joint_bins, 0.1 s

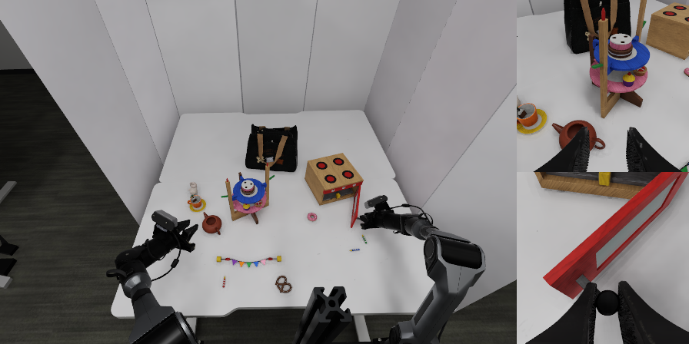R joints -19 108 -57 74 26 -106, 441 -331 82, 61 29 -74, 42 -91 0, 16. L joints 39 65 -38 -75 63 107, 303 305 255, 77 -46 -44, -51 -86 -1, 27. Camera -129 78 961, 68 1 -73, 0 -100 -2

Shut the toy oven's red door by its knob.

141 129 124 118 117 151 2 128 128 128 128 128 128 68
